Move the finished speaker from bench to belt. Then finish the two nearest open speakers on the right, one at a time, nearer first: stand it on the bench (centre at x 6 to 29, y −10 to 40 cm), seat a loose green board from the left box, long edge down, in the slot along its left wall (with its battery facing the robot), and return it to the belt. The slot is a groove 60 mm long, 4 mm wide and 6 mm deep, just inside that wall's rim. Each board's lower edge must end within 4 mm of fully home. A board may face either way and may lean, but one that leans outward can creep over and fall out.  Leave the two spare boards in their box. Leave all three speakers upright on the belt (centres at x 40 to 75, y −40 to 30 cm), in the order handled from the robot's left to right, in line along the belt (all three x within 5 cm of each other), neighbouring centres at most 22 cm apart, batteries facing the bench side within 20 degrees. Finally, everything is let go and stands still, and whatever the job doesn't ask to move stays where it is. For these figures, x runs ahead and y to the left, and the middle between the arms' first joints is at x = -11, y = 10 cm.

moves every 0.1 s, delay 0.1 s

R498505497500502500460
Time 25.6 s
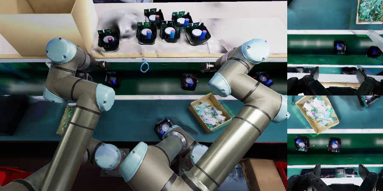C560 R577658375498588548400498501087 L436651376504586552400502505088

R495509494500503500460
R493513492499504500460
R493512492499504500460
R493512492499505500463
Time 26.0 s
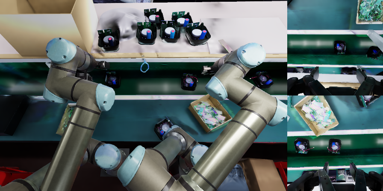C560 R576661373500588547400498505048 L436651376504586552400502505088

R493512492500505500472
R493512492500504501488
R494512492499504501500
R494512492499504500500
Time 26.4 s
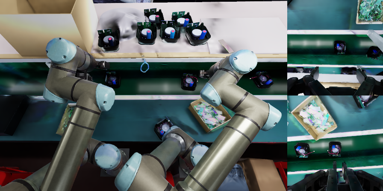C560 R573665370502588547401497510016 L436651376504586552400502505088

R494513492499505500500
R493513492500505500500
R493512492499505500500
R493512492499504500500
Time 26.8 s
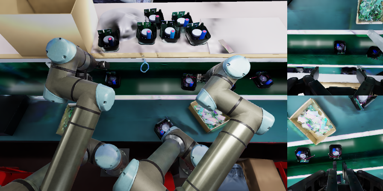C560 R571670367505589546401497516016 L436651376504586552400502505088

R493512492499504500500
R494513491500504501500
R493512491500504500500
R494512492500504500500
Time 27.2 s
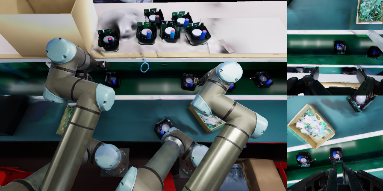C560 R568675363507589544402497521016 L436651376504586552400502505088

R493512492499505500500
R493513492499505500500
R493512492499505500500
R494512492500504500500
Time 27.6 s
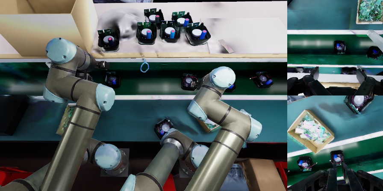C560 R566679360509590543404497527016 L436651376504586552400502505088

R494512492500504501500
R493513492500504501500
R493513492499505500500
R493512492499505500500
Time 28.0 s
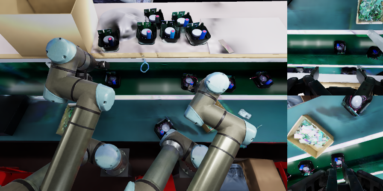C560 R564684357511590542405496532016 L436651376504586552400502505088

R493512492499504500500
R493512492500504500500
R494512492500504500500
R494512492499505500500
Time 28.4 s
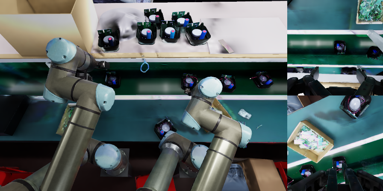C560 R561688354513590541407497537016 L436651376504586552400502505088

R494512492499504500500
R493513491499504500500
R493513491500504500500
R493512492500505501500
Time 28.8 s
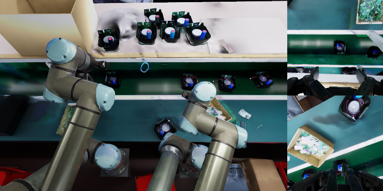C560 R559693351515591539410497542016 L436651376504586552400502505088

R493512492500505500500
R493512492499505500500
R493512492499504500500
R494512492499504501500
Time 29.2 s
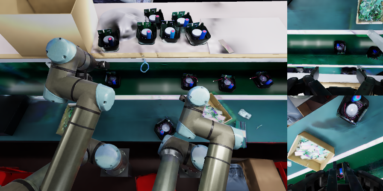C560 R556697348517591537412497548016 L436651376504586552400502505088

R494513492500504501500
R493513492499504500500
R493513492499504500500
R493512492499505500500
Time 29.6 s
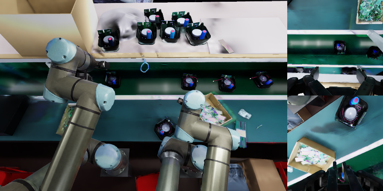C560 R554702345519592536415497552016 L436651376504586552400502505088

R493513492500505500500
R493512492500505500500
R494513492499504500500
R494512492499504501500
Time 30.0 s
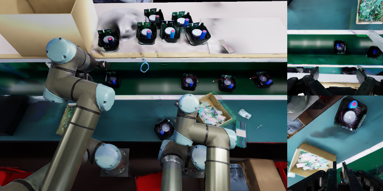C560 R552706342521592534418497557016 L436651376504586552400502505088

R493513492499504500500
R493513491500504500500
R493513491500504500500
R494512492499505501500
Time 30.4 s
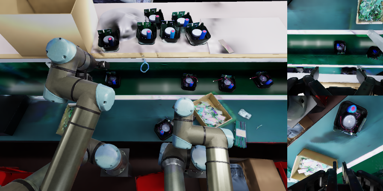C560 R549711339522592532421498562016 L436651376504586552400502505088

R493512492499505500500
R493513492499505500500
R493513492500504500500
R494512492499504501500
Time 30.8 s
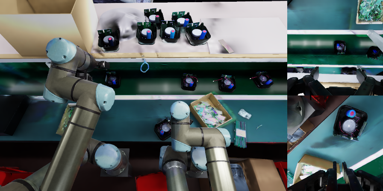C560 R547716336524593530426498567016 L436651376504586552400502505088

R493512492499504500500
R493513491499504500500
R493514492499505500500
R494513492499505500500
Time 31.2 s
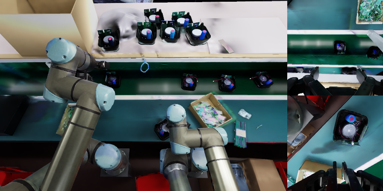C560 R544720333525593528429498570016 L436651376504586552400502505088

R493513492499505500500
R493512491500504500500
R493512492500504501500
R494512492500504501500
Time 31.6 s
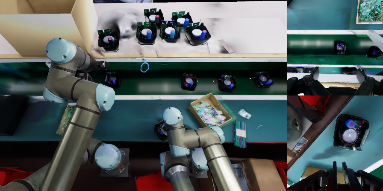C560 R542724330526593526433499574016 L436651376504586552400502505088

R493513492499504500500
R493513491499504500500
R493512492499504500500
R495511493499504500500
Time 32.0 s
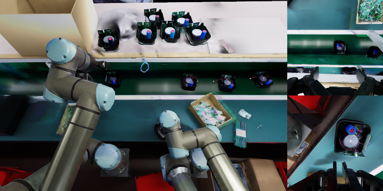C560 R540729327527593523437499578016 L436651376504586552400502505088

R495510494499504500500
R495510494500503500500
R495508495500503500500
R496508495
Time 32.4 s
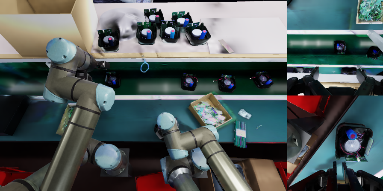C560 R538732324528594522440499580016 L436651376504586552400502505088

R497506496499503500500
R497506496
R498504498
R498503498
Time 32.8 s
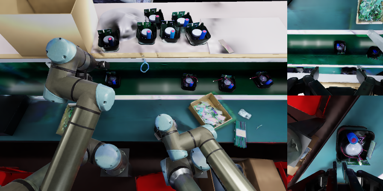C560 R537735323528594520443500582016 L436651376504586552400502505088

R498503498500501500500
R498504497
R498505497500502500500
R499504498
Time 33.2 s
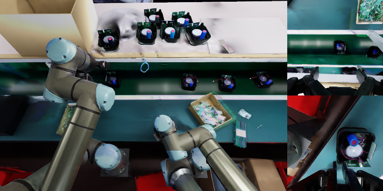C560 R536736322529594520444500583016 L436651376504586552400502505088

R498504498
R499503498500501500500
R498503498
R499502498
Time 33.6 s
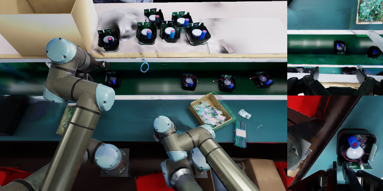C560 R535737321529594520445500583016 L436651376504586552400502505088

R499502499499501500500
R499502499
R499503499
R498502499
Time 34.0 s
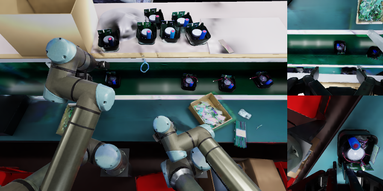C560 R535738321529594518446500584016 L436651376504586552400502505088

R499502499500501500500
R499502498
R499502498
R499503498500501500500
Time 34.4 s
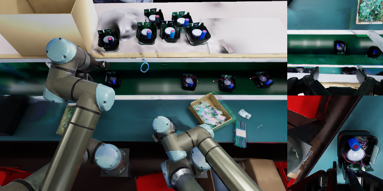C560 R535738320529594518447500585016 L436651376504586552400502505088

R499503499
hold
hold
hold
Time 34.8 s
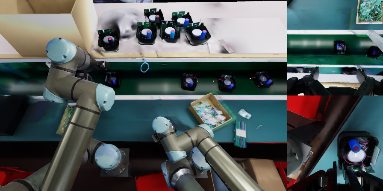C560 R534739320529594518447500585016 L436651376504586552400502505088

hold
R500506500
R500511501
R500515501
R500514501
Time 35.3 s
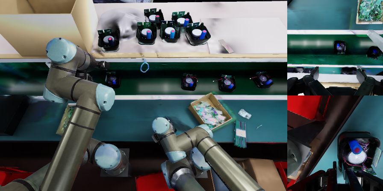C560 R534742320529594518447500585016 L436651376504586552400502505088

R500513501
R501508500
R501507500
R500507500
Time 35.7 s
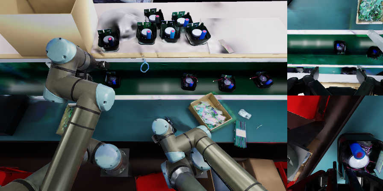C560 R534746320529594518447500585016 L436651376504586552400502505088

R500509501
R500509500
R500508500
R500507500
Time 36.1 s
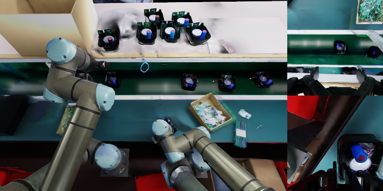C560 R534749320529594518447500585016 L436651376504586552400502505088

R500506500
R500505500
R500505500
R500504500
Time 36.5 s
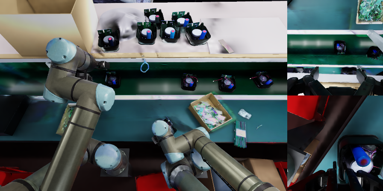C560 R534751320529594518447500585016 L436651376504586552400502505088

R500504500
R500503500
R500504500
R500503500
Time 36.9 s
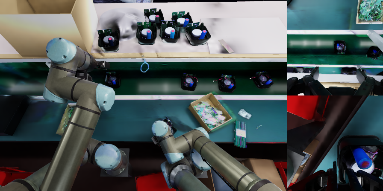C560 R534752320529594518447500585016 L436651376504586552400502505088

R500503500
R500502500
R500503500
R500503500
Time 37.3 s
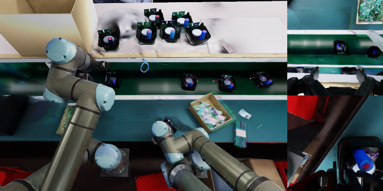C560 R534753320529594518447500585016 L436651376504586552400502505088

R500503500
R500503500
R500503500
R500503500
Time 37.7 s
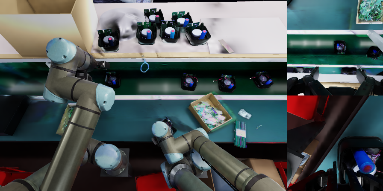C560 R534754320529594518447500585016 L436651376504586552400502505088

R500502500
hold
hold
hold
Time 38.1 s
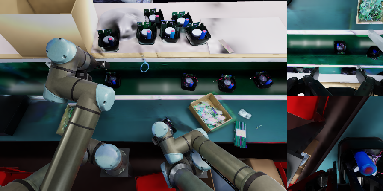C560 R534755320529594518447500585016 L436651376504586552400502505088

hold
R500500500500501500484
R500500500500501500484
R500500500500501500486
R500500501500500500495
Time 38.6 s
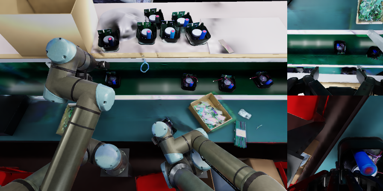C560 R534755320529594518448500585005 L436651376504586552400502505088

R500500501500500500495
R500500501500500500495
hold
hold
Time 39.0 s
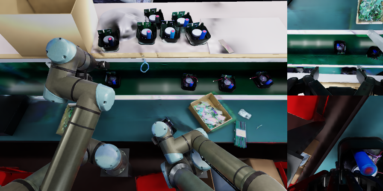C560 R534755320530594518448500585005 L436651376504586552400502505088

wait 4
R500488500
R500476500
R499477501
R499490501
hold
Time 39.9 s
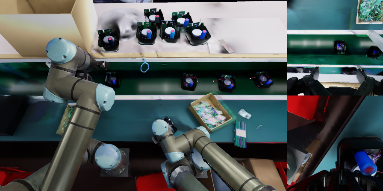C560 R534749320530594517448501585005 L436651376504586552400502505088

hold
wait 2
R499499507500498501495
R499499513500495501495
R499500518500493500495
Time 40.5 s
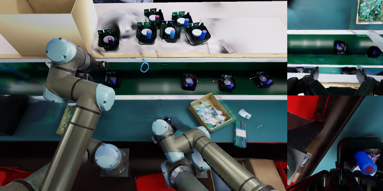C560 R534749322528594518446500584005 L436651376504586552400502505088

R498500517500494500495
R498500516500494500495
R498499516500494500495
R498500517500493500495
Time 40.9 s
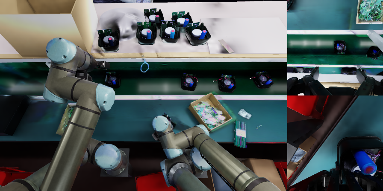C560 R533749327527594520440500580005 L436651376504586552400502505088

R498500517500494500495
R499500517500494500495
R499500517500494500495
R499500517500493500495
